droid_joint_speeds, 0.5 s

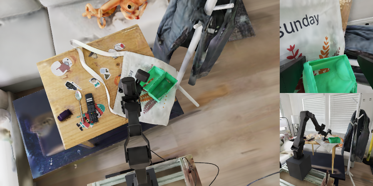R joints -7 116 62 15 21 -63, 498 -125 52, 69 -45 -57, 36 -47 80, 83. Camera 113 -19 1105, 29 -7 -96, -26 -96 0

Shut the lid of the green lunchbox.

[-0.05, -0.12, -0.20, 0.36, -0.12, 0.42, 0.04]
